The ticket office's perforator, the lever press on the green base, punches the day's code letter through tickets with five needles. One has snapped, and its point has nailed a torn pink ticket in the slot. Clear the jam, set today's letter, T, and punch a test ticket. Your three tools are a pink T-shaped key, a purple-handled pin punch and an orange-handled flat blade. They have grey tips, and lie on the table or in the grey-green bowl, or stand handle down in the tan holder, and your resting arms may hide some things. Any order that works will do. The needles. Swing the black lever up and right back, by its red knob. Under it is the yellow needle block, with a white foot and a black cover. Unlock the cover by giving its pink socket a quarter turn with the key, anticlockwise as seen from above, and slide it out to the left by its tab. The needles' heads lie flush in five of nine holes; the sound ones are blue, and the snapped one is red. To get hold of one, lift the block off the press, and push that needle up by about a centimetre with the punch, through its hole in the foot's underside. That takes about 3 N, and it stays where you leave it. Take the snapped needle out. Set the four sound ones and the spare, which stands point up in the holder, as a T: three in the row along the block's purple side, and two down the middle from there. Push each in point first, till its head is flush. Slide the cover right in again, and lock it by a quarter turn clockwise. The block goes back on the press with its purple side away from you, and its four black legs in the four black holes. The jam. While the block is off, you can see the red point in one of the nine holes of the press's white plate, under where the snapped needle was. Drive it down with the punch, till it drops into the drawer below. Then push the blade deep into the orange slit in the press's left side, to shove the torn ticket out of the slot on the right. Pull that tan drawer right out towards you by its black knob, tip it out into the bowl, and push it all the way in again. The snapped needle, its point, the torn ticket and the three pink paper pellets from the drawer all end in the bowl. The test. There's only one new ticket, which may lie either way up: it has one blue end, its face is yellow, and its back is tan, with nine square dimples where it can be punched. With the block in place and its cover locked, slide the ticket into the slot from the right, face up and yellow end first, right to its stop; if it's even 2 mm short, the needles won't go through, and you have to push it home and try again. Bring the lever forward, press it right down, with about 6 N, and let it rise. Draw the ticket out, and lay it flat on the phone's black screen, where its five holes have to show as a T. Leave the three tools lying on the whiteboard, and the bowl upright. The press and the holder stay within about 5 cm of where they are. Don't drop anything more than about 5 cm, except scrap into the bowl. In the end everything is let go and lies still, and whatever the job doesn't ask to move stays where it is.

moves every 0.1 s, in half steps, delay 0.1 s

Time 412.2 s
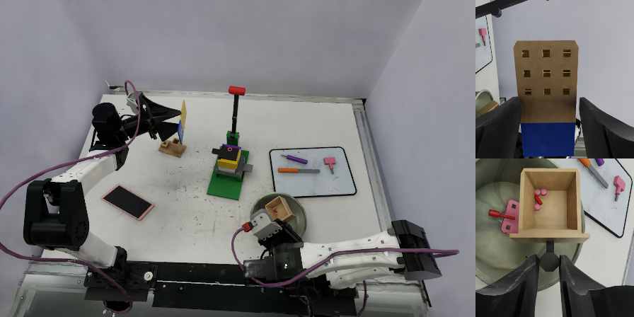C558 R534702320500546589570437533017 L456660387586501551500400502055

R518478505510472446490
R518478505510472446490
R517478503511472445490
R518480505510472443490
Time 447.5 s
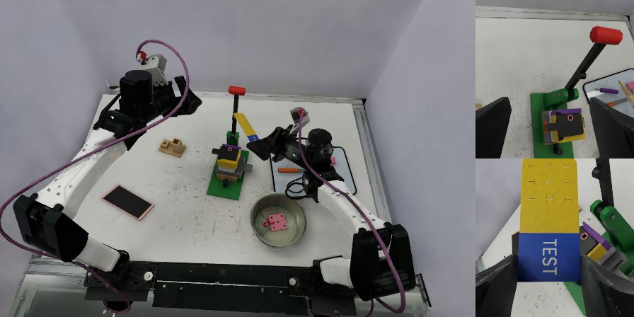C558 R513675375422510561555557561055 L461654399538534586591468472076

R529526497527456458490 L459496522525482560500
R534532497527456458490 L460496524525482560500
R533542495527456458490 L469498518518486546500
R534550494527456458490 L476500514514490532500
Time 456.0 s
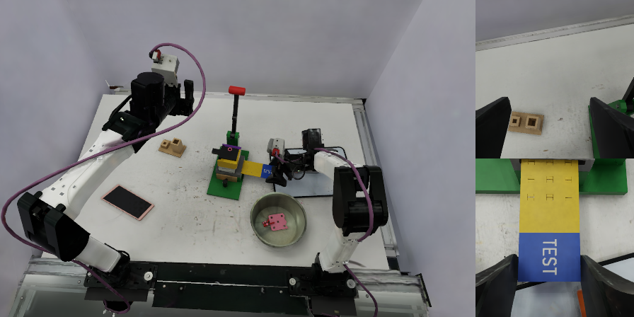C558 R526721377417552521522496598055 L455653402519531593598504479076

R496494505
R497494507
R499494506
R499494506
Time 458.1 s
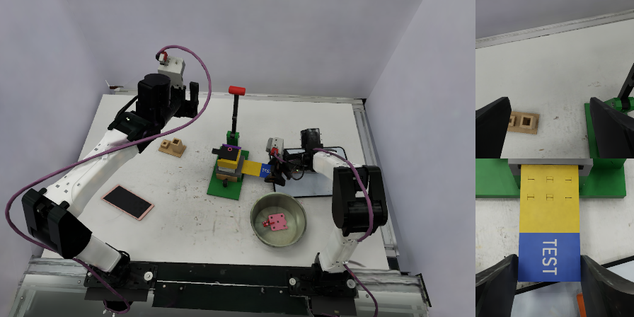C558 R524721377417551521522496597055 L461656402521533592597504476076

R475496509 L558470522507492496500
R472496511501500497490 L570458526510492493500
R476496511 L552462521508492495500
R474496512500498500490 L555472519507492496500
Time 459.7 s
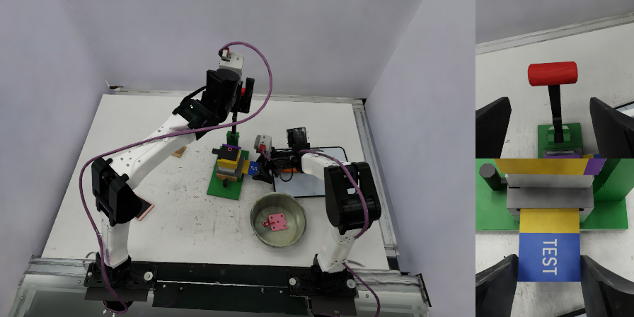C558 R514721380415549521523497597056 L496658410521533592597505476076

R484494508503498505490 L510474508505494497500
R487494509503498505490 L504476507505494497500
R487494509503498505490 L499478506505494497500
R488494508505498504490 L495478503503494498500
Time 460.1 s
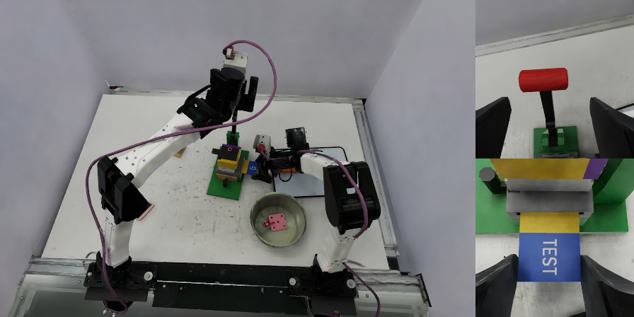C558 R513721380415548521523498597056 L498658411521533592597504476076

R488494508505498504490 L493476504505494497500
R490494507505498504490 L493476504506494498500
R491494508505498504490 L493476504506494498500
R493494507505498504490 L494476506505494497500
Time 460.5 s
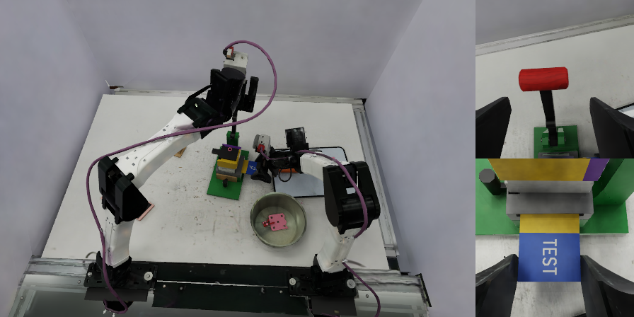C558 R513721380415548521523497597056 L497658411520533592597504477076

R494494506 L498480504
R496494505 L497490502
R498494504 L500504500
R498494504 L500508500
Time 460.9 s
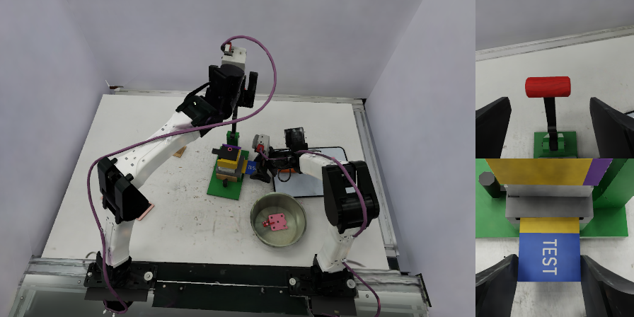C558 R512721380414547521522497597056 L497654411518530594598503480076

R499496503 L502508499
R499496503 L502506499
R501496504
R499496503
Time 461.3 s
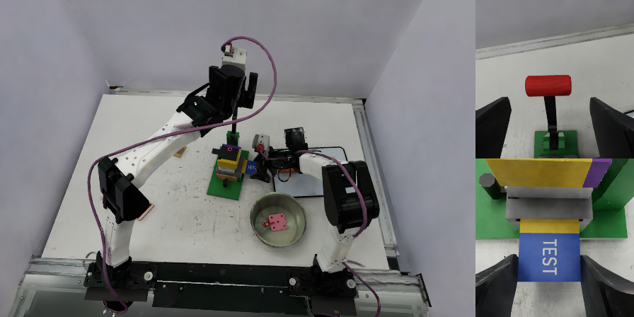C558 R512720381414547521522497598055 L497655411518531593598503480076

R499496503
R501496504
R499498503
R499498503
R499498503
R499498503
hold
L501514516
L504526531
L506534542
L511534546
L505520547
L499500549507500496500
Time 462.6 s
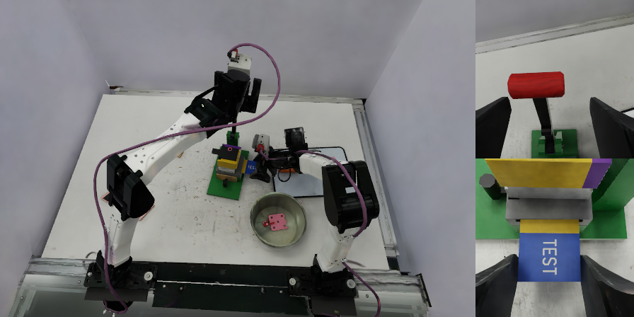C558 R512720381414546521522497598055 L500665415518536592597506478076

L493478540510500493500
L493468529510500493500
L492468520510502493460
L492470517509502496460
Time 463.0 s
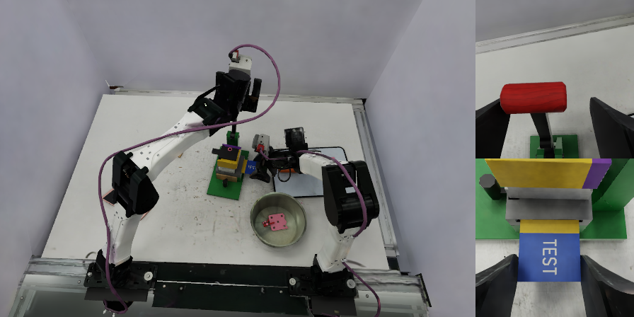C558 R512720381414546521522496598055 L500666417518535592598505479071

L494470516509502496460
L503470512508504495460
L505470508508504495460
L505470508508504495460
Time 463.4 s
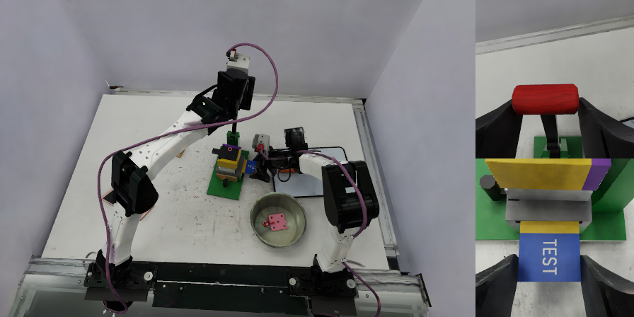C558 R512720381414546521522496598055 L498666419517535592598505480052

L502464482504504495490
L496460454501502497490
L490458427494502499490
L478456402490502499490
L478458404490500499490
L476468394488500500490
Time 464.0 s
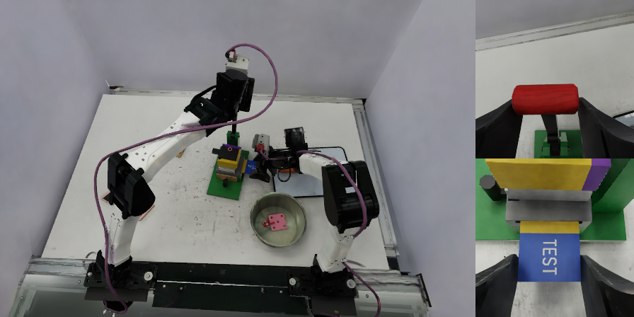C558 R512720381414546521522496598055 L497664412517538591598505480052

L475478392487500499490
L477482407490500499490
L473492398487500502490
L475502397486498500490
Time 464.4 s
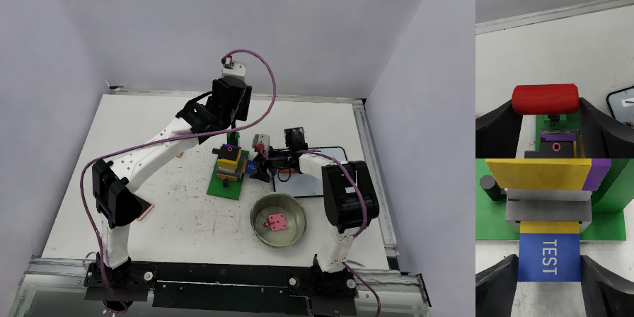C558 R512720381414546521522496598055 L495663403517541589598505479052

L476504408488498500490
L474518402484498501490
L473528401484498501490
L476526413484498501490
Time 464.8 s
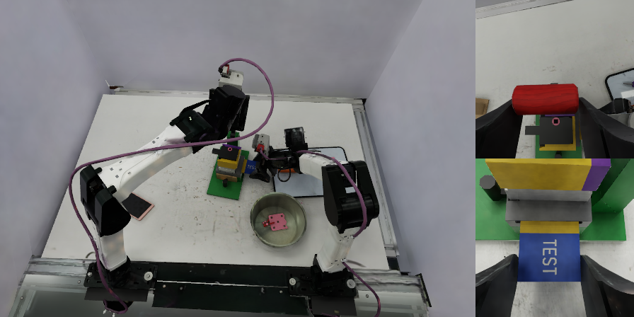C558 R512720381414546521522496598055 L493664392517545588598505479052

L475540407482498502490
L474552409481498503490
L475550418482496502490
L476564420481496503490
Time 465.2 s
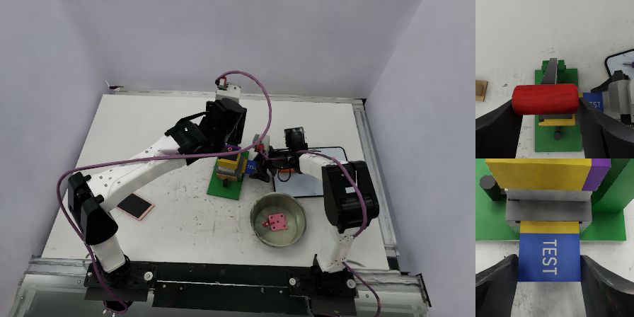C558 R512720381414546521522496598055 L491668382517549586597505478052

L474576421479496504490
L477572429481496503490
L477586432477496505490
L478592441477496505490
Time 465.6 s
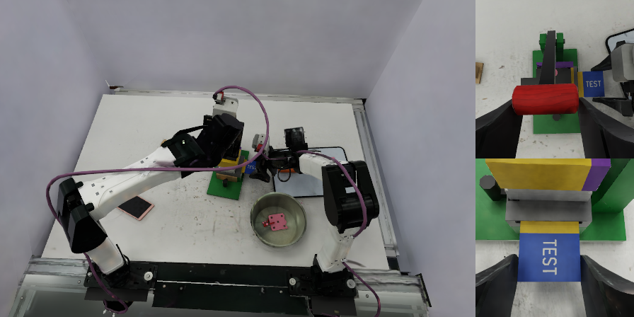C558 R512720381414546521522496598055 L489673375517552584597505478052

L477594443477496505490
L479598449477494505490
L481598460477494505490
L483596463477496505490
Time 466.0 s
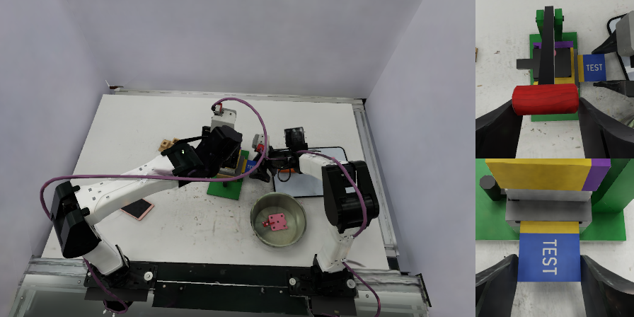C558 R512720381414546521522496598055 L488679369517556581597504477052

L486594468480496506490
L488588474480496506490
L490578481482496505490
R497500502 L490568488486496504490
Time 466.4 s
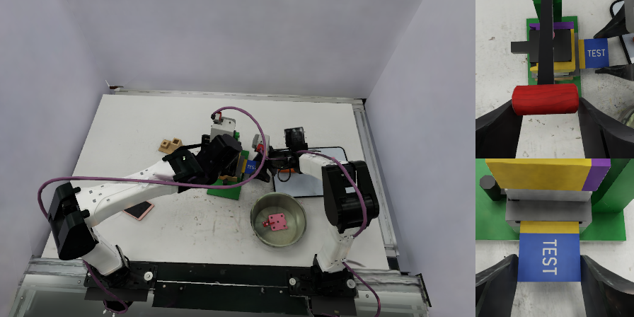C558 R512720381414546521522496598055 L487684366517559579597504477052

R489498502 L491562489486496504490
R488498503 L492558491488494503490
R483498504 L491552494491494504490
R479498504 L492550496491494504490
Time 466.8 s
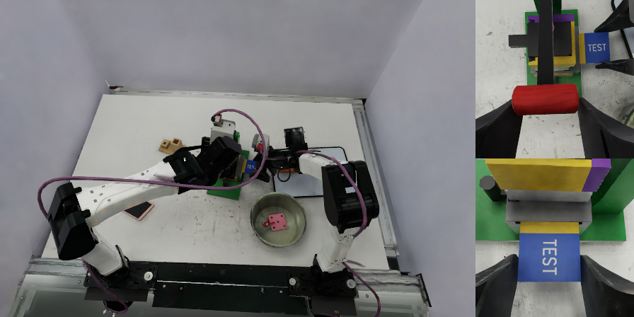C558 R511720381414546521522496597055 L487686365517561578597504476052

R477498505499500498490 L492544496491494504490
R479498504 L496534501494494502490
R482498505 L494532502495494503490
R486498504 L494532502495494503490
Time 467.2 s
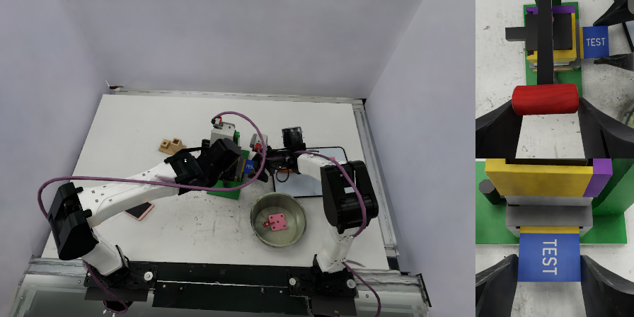C558 R510720381414547522523496597055 L487688364517562577597504476052

R486498504 L494532502495494503490
R488498503 L494532502495494503490
R488498503 L494530502495494503490
R488498503 L494530502495494503490
R489498502 L494532502495494503490
R494498502 L494530502495494503490
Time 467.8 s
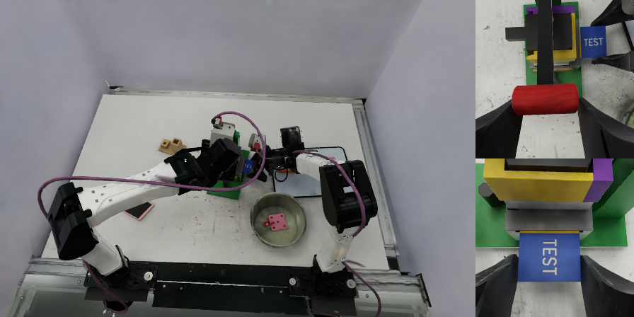C558 R509720381415547522523496597055 L487688364517562577597504476052

R494498502 L494530502495494503490
R494498502 L494532502495494503490
R494498502 L494530502495494503490
R494496502 L494530502495494503490
R494496502 L494530502495494503490
R494496502 L494530502495494503490
R494496502 L494530502495494503490
R494496502 L494530502495494503490
R494496502 L494530502495494503490
R492496503 L494530502495494503490
R489496502 L494532502495494503490
R489496502 L494530502495494503490
R489496502 L494530502495494503490
R489496502 L494530502495494503490
R489496502 L494530502495494503490
R491496504 L494530502495494503490
R489496502 L494530502495494503490
R489496502 L494530502495494503490
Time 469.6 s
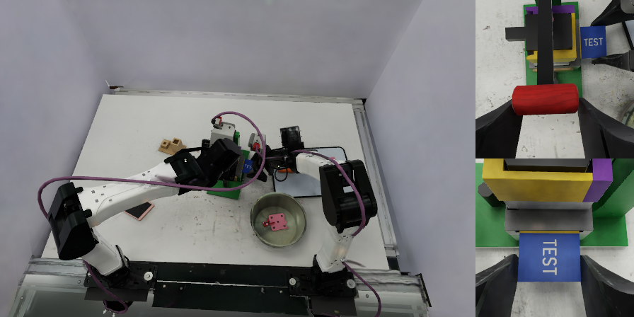C558 R509720381415548522523497597055 L487688364517562577597504476052

R489496502 L494530502495494503490
R489496502 L494532502495494503490
R491496504 L494530502495494503490
R489496502 L494530502495494503490
R489496502 L494530502495494503490
R489496502 L494532502495494503490
R489496502 L494530502495494503490
R491496504 L494530502495494503490
R489496502 L494546499495494503490
R489496502 L493560497495494503490
R489496502 L494572494495494503490
R489496502 L498572497
R491496501 L498562501503494501490
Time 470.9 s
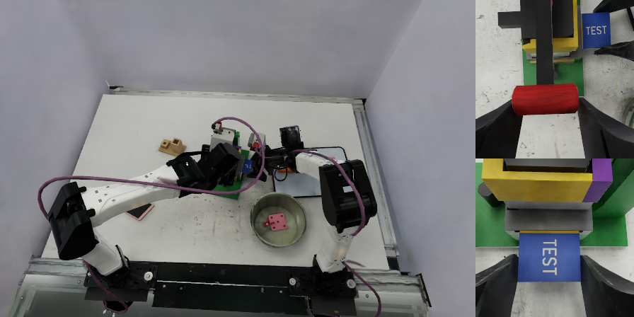C558 R509720382415548522523497597055 L486695362516566574597504475052

R491496501 L501554504506494498490
R491496501 L501546504509494499490
R491496501 L501542504509494499490
R491496501 L501540504509492499490
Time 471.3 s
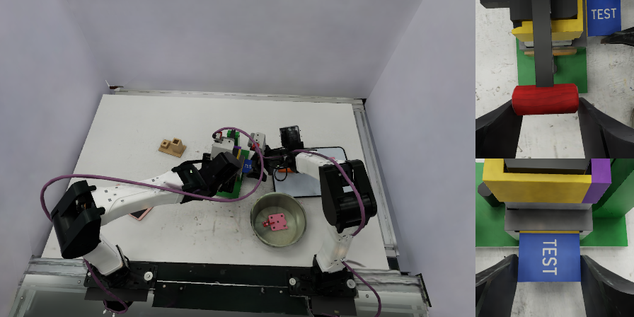C558 R509720382415548522523497597055 L486704361516567573597504475052

R491496501 L498540504509492499490
R491496501 L498532504509492499490
R491496501 L497530502507492500490
R491496501 L497528502506492501490
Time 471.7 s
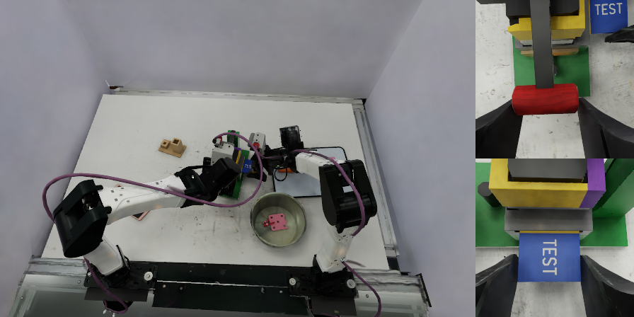C558 R509720382415548522523497597055 L486709361516566574597504475052

R491496501 L496528501504492499490
R491496501 L496526501504492499490
R491496501 L496530501504492499490
R491496501 L496536501503492501490
